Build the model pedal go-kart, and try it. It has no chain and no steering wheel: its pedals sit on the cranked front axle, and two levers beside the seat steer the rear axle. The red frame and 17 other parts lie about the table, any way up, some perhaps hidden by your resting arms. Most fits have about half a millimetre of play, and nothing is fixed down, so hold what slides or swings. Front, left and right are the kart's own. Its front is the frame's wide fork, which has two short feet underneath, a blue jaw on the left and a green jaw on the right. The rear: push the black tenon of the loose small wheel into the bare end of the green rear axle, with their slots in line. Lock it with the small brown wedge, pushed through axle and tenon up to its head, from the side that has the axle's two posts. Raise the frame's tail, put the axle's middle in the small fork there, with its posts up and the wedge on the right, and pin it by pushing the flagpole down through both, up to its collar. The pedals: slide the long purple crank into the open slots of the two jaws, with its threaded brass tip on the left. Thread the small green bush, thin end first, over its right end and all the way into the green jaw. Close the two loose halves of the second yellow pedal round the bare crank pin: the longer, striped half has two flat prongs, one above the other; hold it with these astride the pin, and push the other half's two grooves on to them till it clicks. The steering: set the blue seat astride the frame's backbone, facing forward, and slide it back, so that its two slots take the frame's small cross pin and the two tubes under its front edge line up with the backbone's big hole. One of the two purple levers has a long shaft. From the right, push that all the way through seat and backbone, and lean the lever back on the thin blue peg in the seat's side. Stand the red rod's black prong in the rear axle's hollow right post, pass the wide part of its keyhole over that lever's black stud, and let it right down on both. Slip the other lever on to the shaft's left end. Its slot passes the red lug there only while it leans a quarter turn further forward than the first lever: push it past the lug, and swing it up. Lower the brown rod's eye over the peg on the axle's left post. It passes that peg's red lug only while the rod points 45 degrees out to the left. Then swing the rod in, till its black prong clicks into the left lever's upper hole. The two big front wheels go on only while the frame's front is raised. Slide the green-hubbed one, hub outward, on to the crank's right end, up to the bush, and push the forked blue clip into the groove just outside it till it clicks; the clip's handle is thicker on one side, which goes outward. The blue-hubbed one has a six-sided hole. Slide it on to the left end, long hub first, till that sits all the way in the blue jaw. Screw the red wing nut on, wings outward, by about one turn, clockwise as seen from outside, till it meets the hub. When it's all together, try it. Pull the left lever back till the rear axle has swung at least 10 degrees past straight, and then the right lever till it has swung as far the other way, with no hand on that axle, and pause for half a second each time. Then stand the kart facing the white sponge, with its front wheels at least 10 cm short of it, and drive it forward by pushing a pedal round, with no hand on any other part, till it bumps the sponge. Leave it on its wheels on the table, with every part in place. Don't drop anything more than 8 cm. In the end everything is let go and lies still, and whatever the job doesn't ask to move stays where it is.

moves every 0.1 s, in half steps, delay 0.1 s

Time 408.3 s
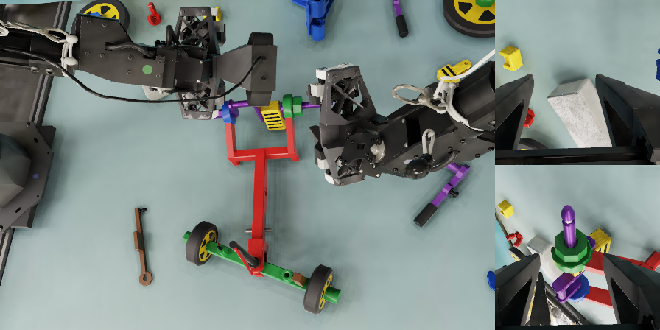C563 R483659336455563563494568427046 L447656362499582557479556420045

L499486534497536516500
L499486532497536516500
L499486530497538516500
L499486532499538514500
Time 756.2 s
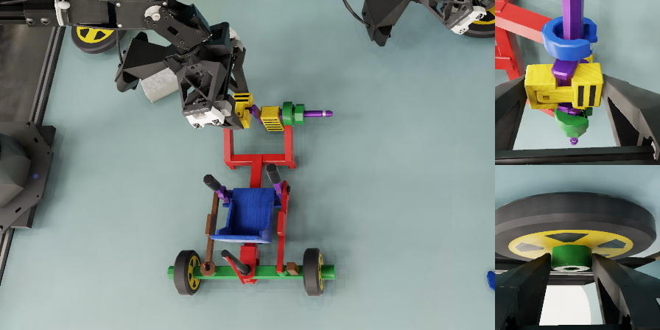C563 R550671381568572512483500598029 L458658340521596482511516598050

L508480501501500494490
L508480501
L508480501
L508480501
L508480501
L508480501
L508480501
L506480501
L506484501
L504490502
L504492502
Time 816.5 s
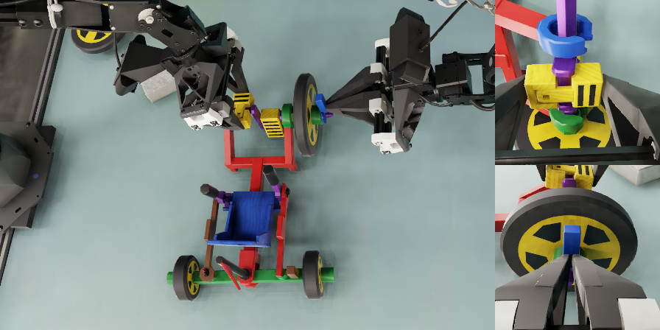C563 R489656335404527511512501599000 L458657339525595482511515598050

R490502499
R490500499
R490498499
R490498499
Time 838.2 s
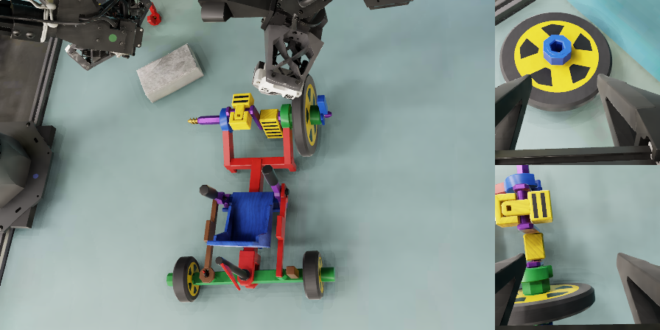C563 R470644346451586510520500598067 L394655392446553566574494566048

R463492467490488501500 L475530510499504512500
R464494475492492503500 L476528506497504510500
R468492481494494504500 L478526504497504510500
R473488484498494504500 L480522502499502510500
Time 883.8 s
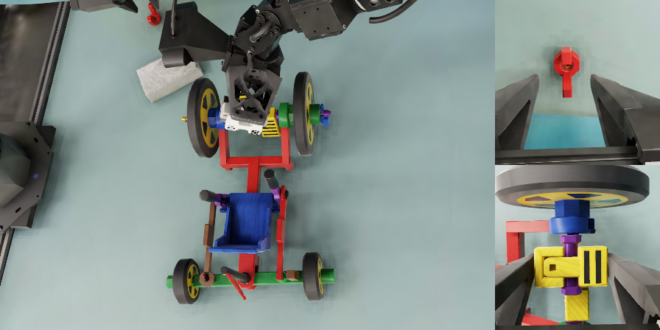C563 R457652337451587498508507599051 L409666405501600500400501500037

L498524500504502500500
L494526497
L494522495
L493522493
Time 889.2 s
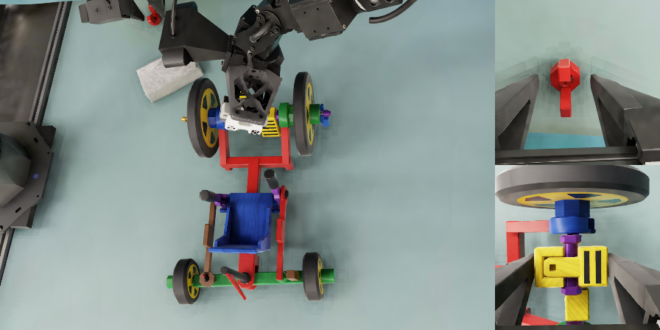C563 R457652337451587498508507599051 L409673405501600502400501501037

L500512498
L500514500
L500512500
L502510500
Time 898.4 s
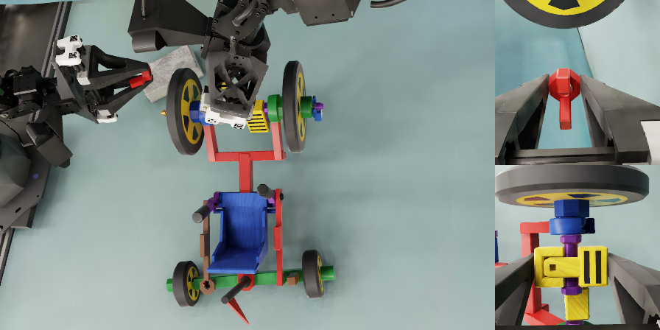C563 R456637332451587498508507599051 L426641350598514513487598486021

R498494496 L488502457477512490490
L489504463477512492490
L489504465475512494490
L489504467477510494490
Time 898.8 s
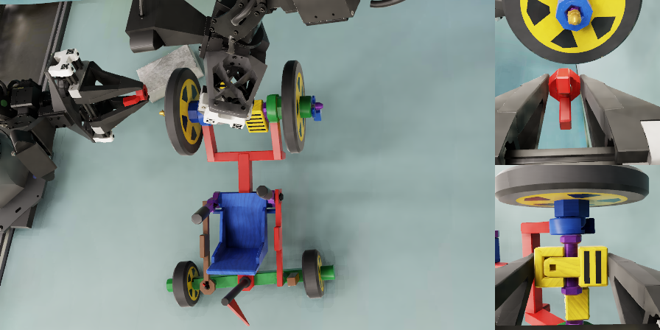C563 R456636331451587498508507599051 L425640343600508502493596472021

L489506469482508496490
L492506473484506497490
L492506477486506499490
L492506481488506499490
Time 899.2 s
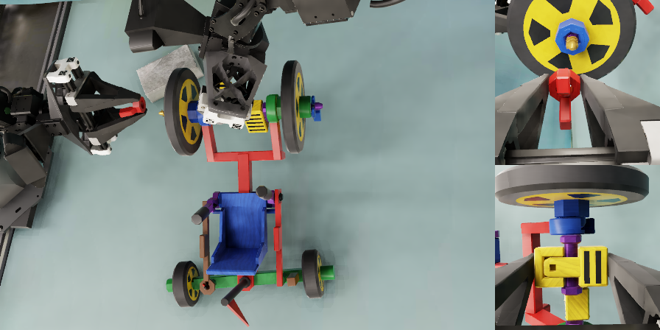C563 R456636331451587498508507599051 L425640338600504496495593463021

L495508484490504501490
L499508484492502503490
L503510484494502503490
L501508488
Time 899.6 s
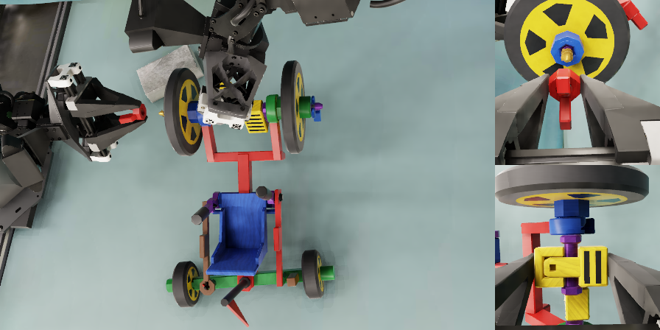C563 R456636331451587498508507599051 L425641335600503494495591459021

L500504496466500503490
L500502500436498503490
L500500502406496506490
L500500502392496507490
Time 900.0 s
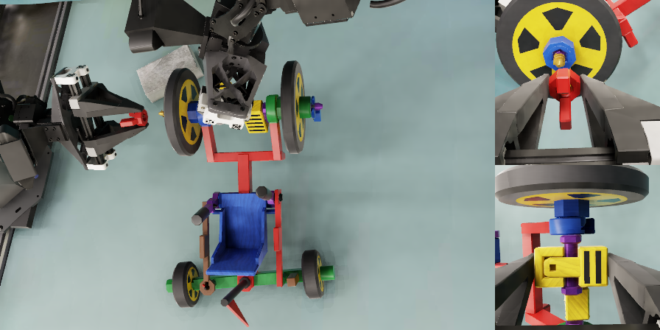C563 R456636331451587498508507599051 L425641334600504493493576435021

L498500502386496508490
L498496504386494506490
L498496504386494506490
L500498504386494506490
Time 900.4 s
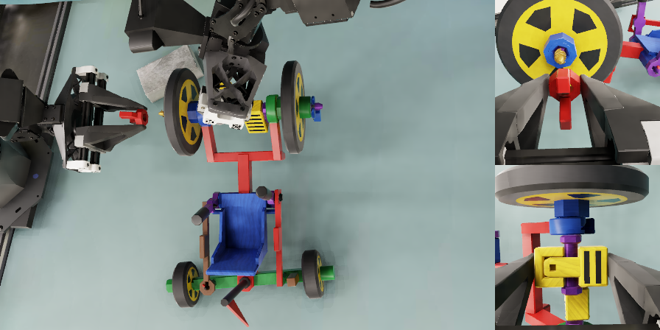C563 R456636331451587498508507599051 L425642333600504492492511401021

L498500504386494508490
L499500506386494508490
L498500504386494508490
L498500504388494506490
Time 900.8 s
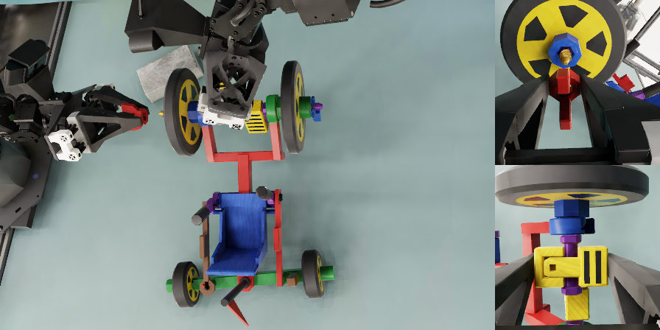C563 R456636331451587498508507599051 L425641333600504492496438422021

L498500504388494506490
L498500504388494506490
L498500502388496508490
L498500502388496508490
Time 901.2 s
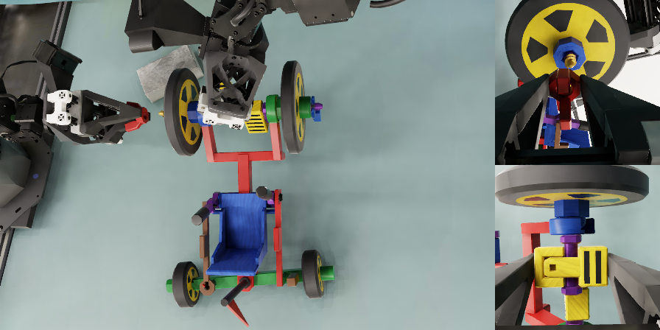C563 R456636331451587498508507599051 L425641333600503492502401487021

L498500502388494508490
L498500504388494508490
L498500502388496508490
L498500500388496506490
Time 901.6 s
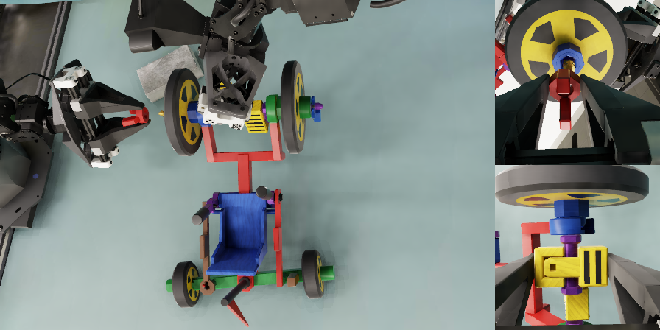C563 R456636331451587498508507599051 L425641334600503493506419559021

L498500500400496507490
L498500498414496505490
L498500498450498504490
L498500498482500502490
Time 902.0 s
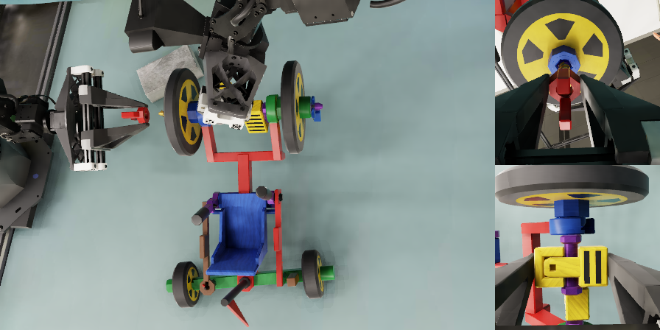C563 R456636331451587498508507599051 L426641334600503494507468594021

hold
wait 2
L502498498
L504496500
L508496499500502500490
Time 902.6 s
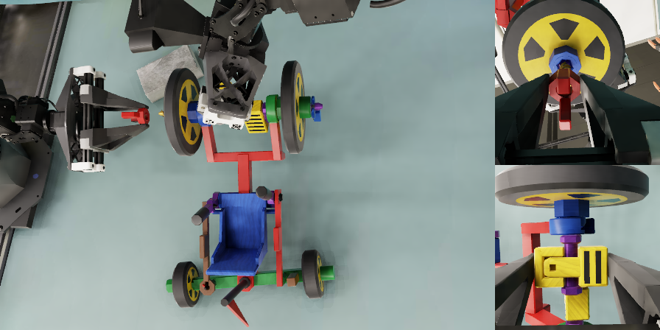C563 R456636331451587498508507599051 L426641334600504494507472596021

L510494499
L512494499
L512494499
L512494499
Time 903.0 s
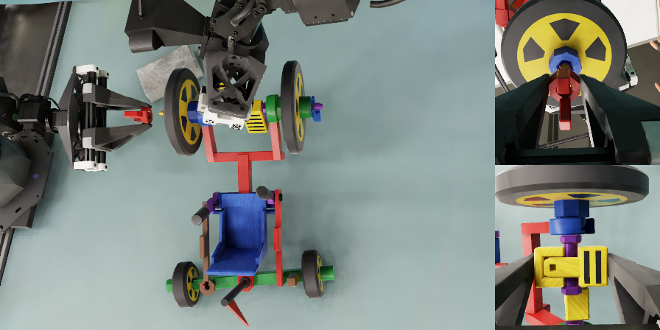C563 R456636331451587498508507599051 L427641334600504493508473596021

L510494499500502500490
L512492497
L512494499
L510494499
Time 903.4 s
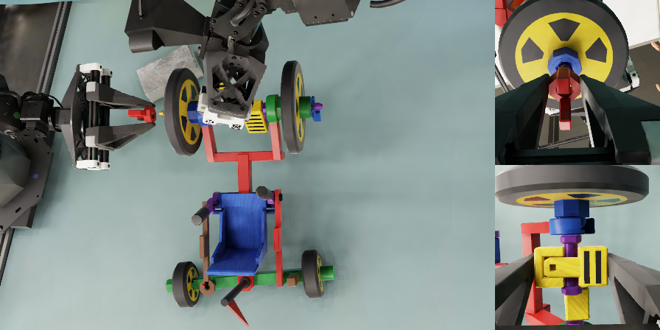C563 R456636331451587498508507599051 L429640334600504492509473596021

L510494497502504500490
L508494497
L506494499
L504496502
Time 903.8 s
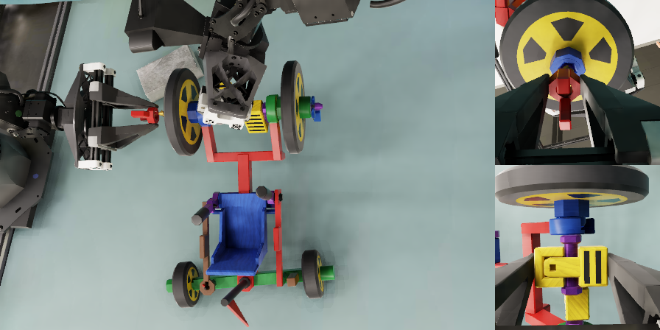C563 R456636331451587498508507599051 L430640333599505490511472596021

L502496504
L502496504
L502496504
L502496504
L502496504
L502496504
L502496504
L502496504
L502496504
L502496504
L500496504
L500496504
L500498504
L500498504
L500498504
L502498504
L504498504500498498490
L504498502
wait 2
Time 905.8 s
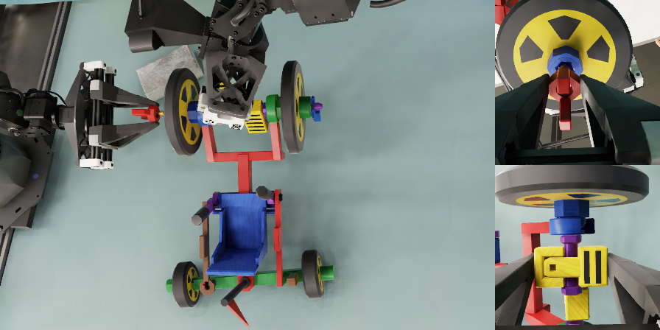C563 R456636331451587498508507599051 L431640333600504491510472596021

hold
hold
hold
hold
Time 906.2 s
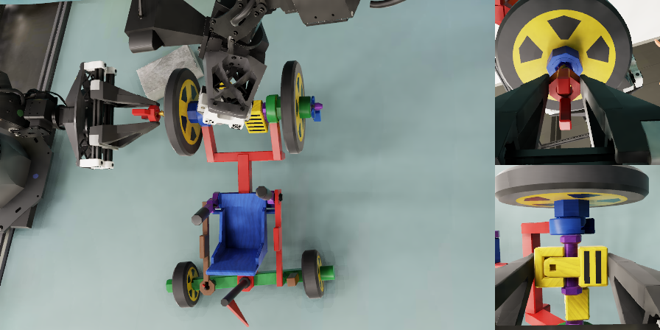C563 R456636331451587498508507599051 L431640333600504491510473596021

hold
L504500500
L504502502
L506500499
L506502499
L506502497
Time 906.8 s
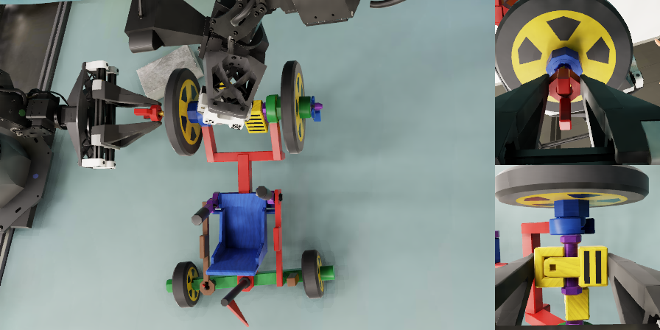C563 R456636331451587498508507599051 L432639333600503491510472596021

L508502499
L508502497
L506500499
L506500499
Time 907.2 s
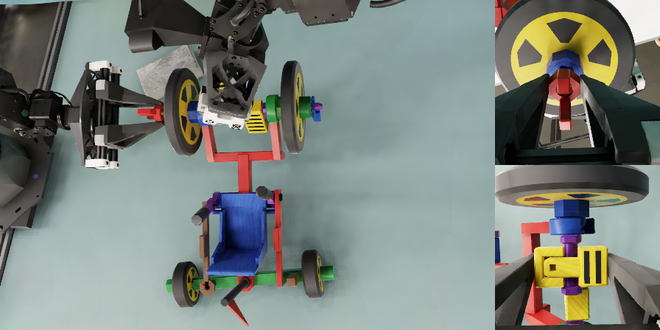C563 R456636331451587498508507599051 L433640333600503491510472596021

L506502499
L504500500
hold
hold
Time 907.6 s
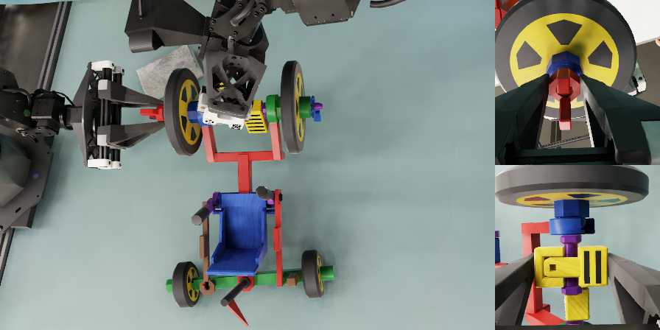C563 R456636331451587498508507599051 L434640333600504491510472596021

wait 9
L502500500516500497490
L502502500532500497490
L502504500542500496490
L502504500544502498490
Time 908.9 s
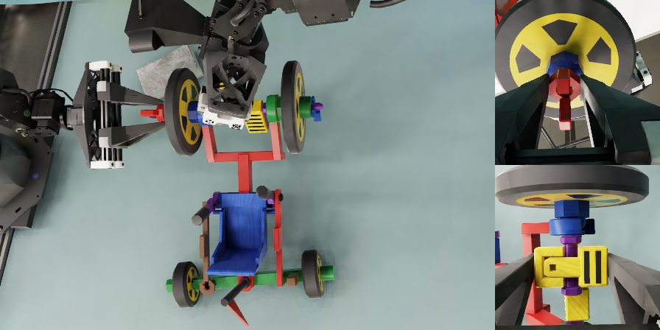C563 R456636331451587498508507599051 L434640333600503491509460591021

L502504500544502498490
L502504500544502498490
L502504502544500496490
L500504500544500496490
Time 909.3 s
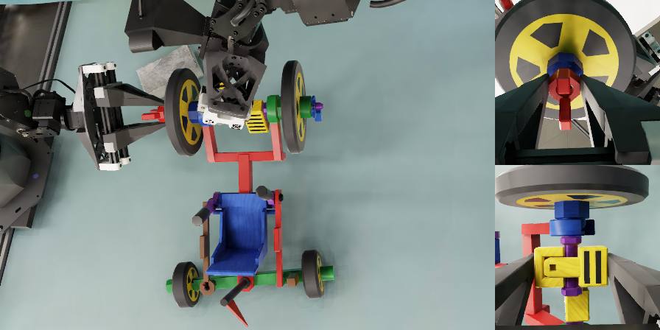C563 R456636331451587498508507599051 L434640333600504491509436576021

L500504500544500498490
L500504500544502498490
L502504500544502498490
L500504502546500498490
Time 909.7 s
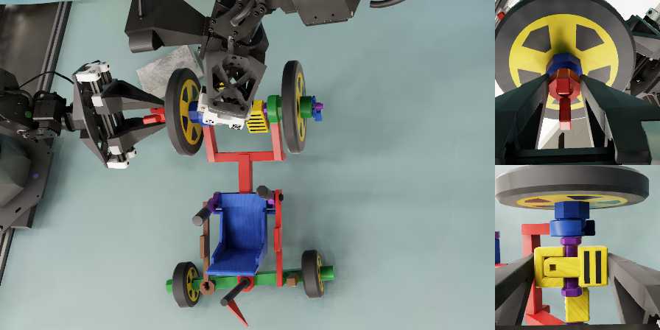C563 R456636331451587498508507599051 L434640333600504492507417555021

L502504502546500498490
L502502502544502498490
L500504502544502498490
L500502502546500498490
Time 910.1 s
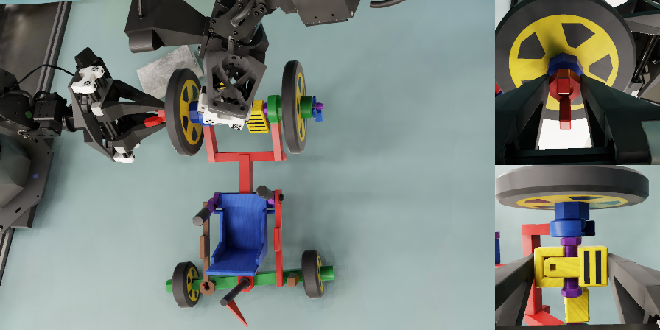C563 R456636331451587498508507599051 L435640333600504492506405530021

L500502502546500496490
L500500502546502496490
L500502502546502498490
L500504504544500498490
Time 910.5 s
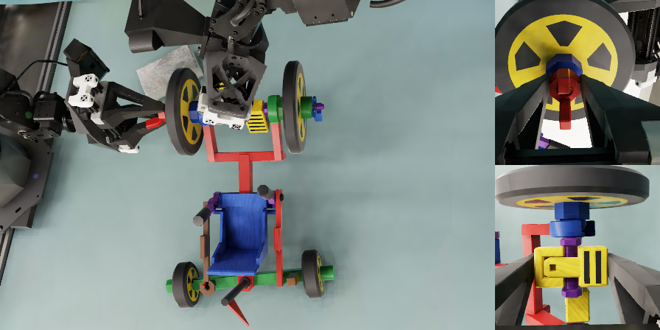C563 R456636331451587498508507599051 L435640333600504492504400501021

L502502504544500496490
L500502504546500496490
L500502502546502498490
L500502504546500498490
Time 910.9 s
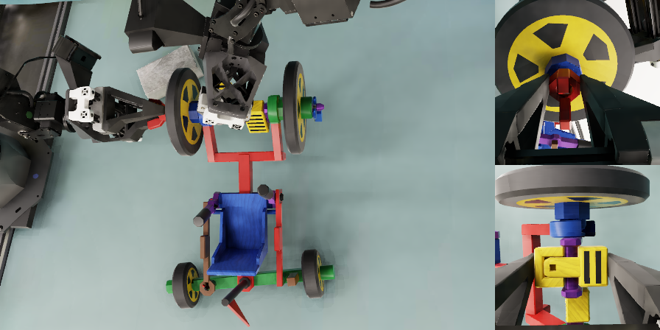C563 R455636331451587498508507599051 L435640333600503492501404473021

L502502504546500498490
L500502504546500496490
L500502502546502496490
L502500502544502496490
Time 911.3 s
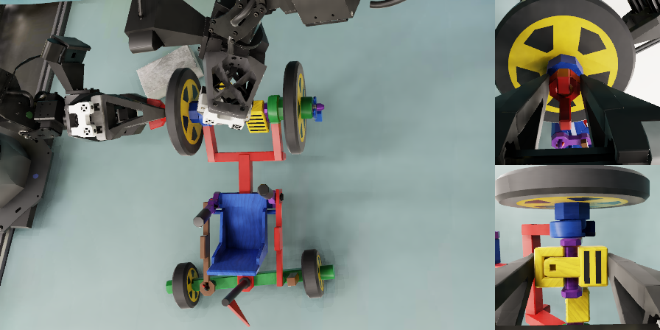C563 R455636331451587498508507599051 L435640333600503493499415447021

L502502504544500498490
L500502502546500498490
L502502502546502496490
L502500502546502496490
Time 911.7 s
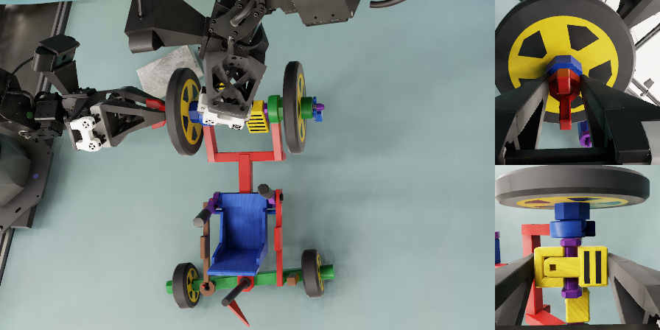C563 R455636331451587498508507599051 L435640333600504493497434425021

L500502502546500496490
L502500502546500496490
L502502502544502498490
L502502502544502498490
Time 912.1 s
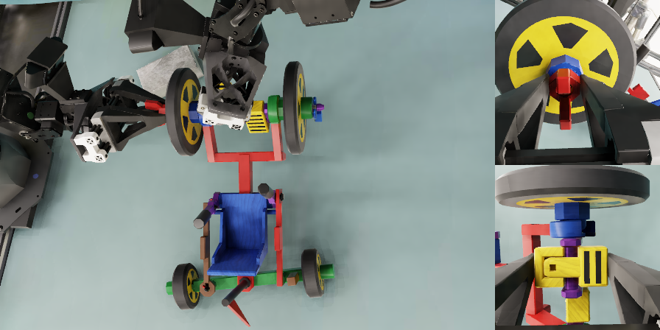C563 R455636331451587498508507599051 L435640333600503493495458409021

L502500502544502496490
L502498502544502496490
L502500504544502496490
L502500502546502496490
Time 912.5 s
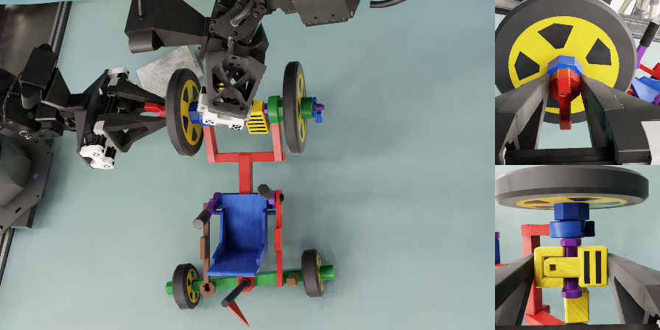C563 R455636331451587498508507599051 L435641333600504493493485401021

L502500502546502496490
L502500502544502496490
L502500502544502496490
L502500502544502496490
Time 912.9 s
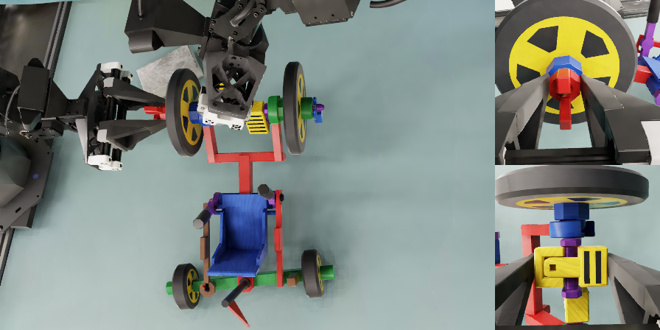C563 R455636331451587497508507599051 L435641333600504493492514401021

L502500500544502496490
L502500502544502496490
L502500502526500498490
L502500500510500499490
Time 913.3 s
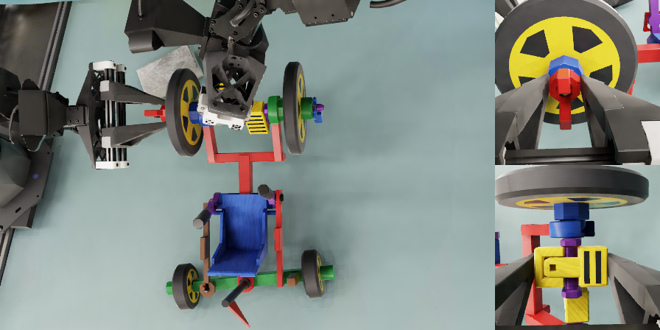C563 R455636331451587497508507599051 L435641333600504493492540409021

hold
hold
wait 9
L500500500516500501490
L502500500530500501490
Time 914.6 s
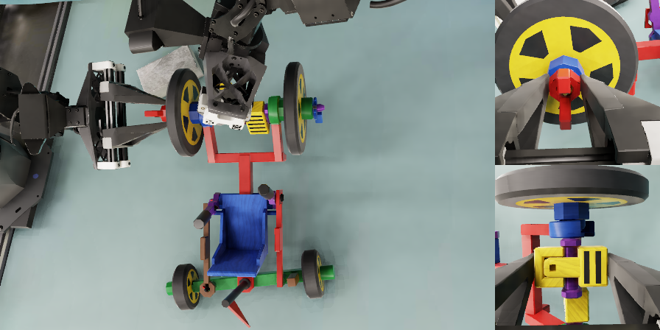C563 R456636331451587497508507599050 L436641333600504493492544411021

L502498500538502501490
L500496502538502499490
L500494502540502497490
L500496504540502497490
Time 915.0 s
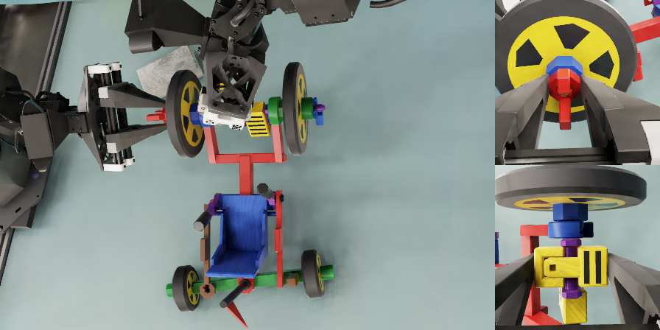C563 R456636331451587498508507599050 L436641333600506493491564424021

L500496502540502497490
L500496502538502497490
L500496502538502497490
L500496502540502497490
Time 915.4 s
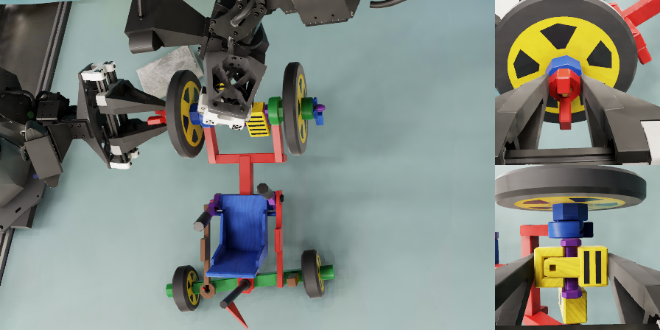C563 R456636331451587497508507599050 L436641333600506493491582443021

L500496502540502497490
L500496502538502497490
L500496502538502497490
L500496502538502497490
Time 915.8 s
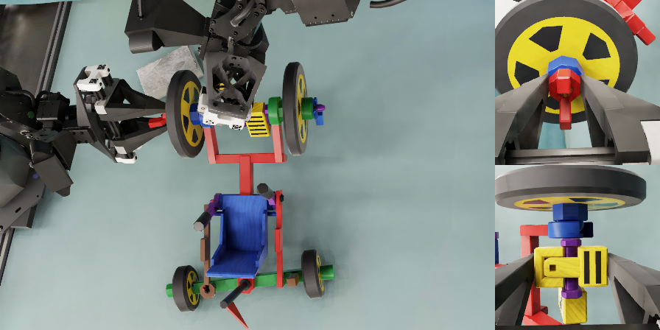C563 R456636331451587497508507599050 L436641333600506493492594467021

L500496502538502497490
L500496502540502497490
L500496502540504497490
L500496502538504497490
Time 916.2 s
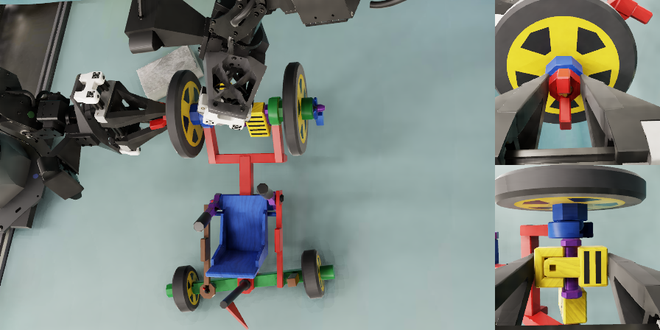C563 R456636331451587497508507599050 L436641333600505493494600493021

L500496500538504497490
L500496498540504497490
L500498498540504497490
L500498496540504497490
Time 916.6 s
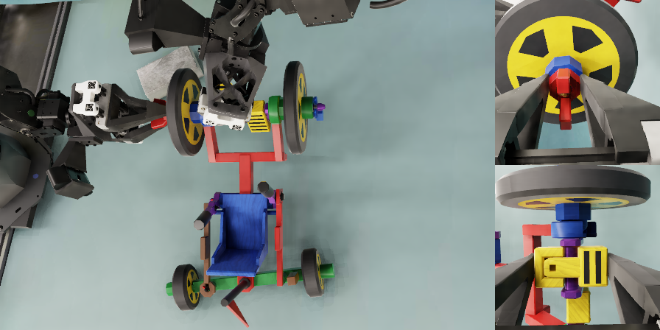C563 R456636331451587497508507599050 L436640334600505493496598519021

L500498496524504498490
L500500496508502499490
L499500494
L499500494
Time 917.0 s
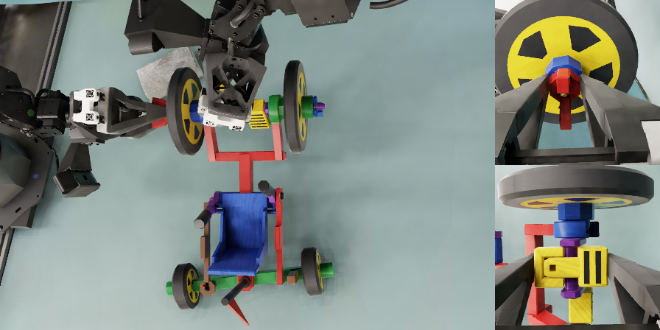C563 R456636331451587497508507599050 L436640334600505493498595532021

L500500496
L500502496
L500502496
L500500496
L500502496
L500500496
L500502496
L500500496
L500502496
L500500496
L500502496
L500500496500502500514
L500502498500502500514
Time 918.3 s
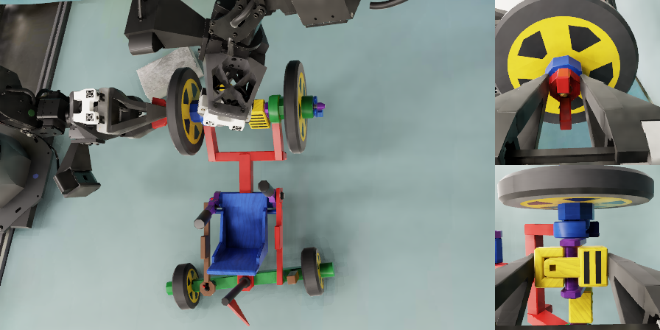C563 R456636331451587497508507599050 L436640334600504493498595532022

L492502499498500502510
L480504504
L474504504
L468506505
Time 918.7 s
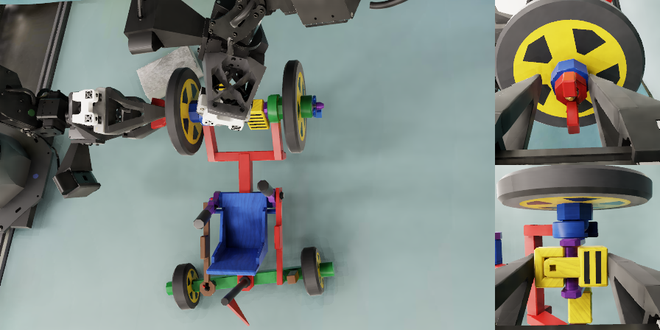C563 R455636331451587498508507599050 L436639333600503492499594533033

L462506507
L457506510
L453506512
L453508510
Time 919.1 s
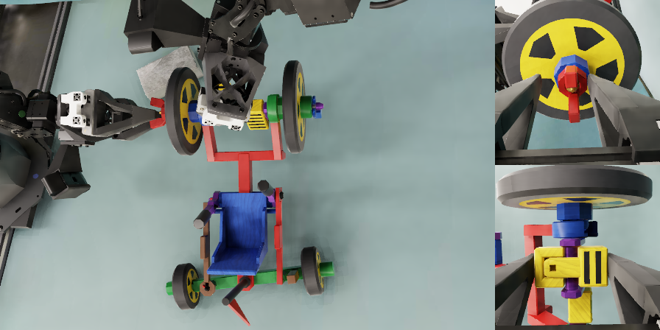C563 R455636331451587498508507599050 L432639332600503491500594533033

L453508510498496504500
L453508510
R502504504 L465508509496496504500
R502508504 L477510508496496504500
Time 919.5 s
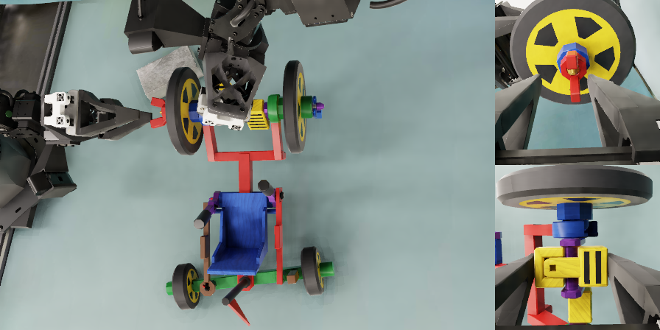C563 R455636331451587497508507599050 L427638333600503491500594534033

R501508506 L482512506497498506500
R501512506 L484512505497498506500
R500516504 L485512507497496506500
R502516504 L485512507497496506500
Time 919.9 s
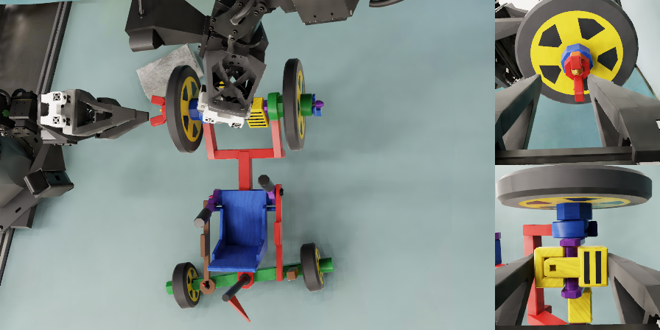C563 R455636332450587498508507599050 L426638333600503490501594534033

R504522504 L485512507497496506500
R504526506 L484514505495496506500
R505528508 L485514507495496506500
R504530506 L484514505495496506500
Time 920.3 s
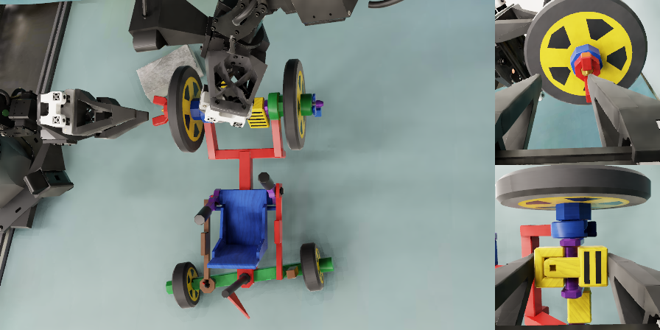C563 R455638333450587498508507599050 L426638333599503490501594534033

R504532506 L485514507495496506500
R504532506 L485514507495496506500
R506534505498500496490 L485514507495496506500
R506532505 L485514507497494506500
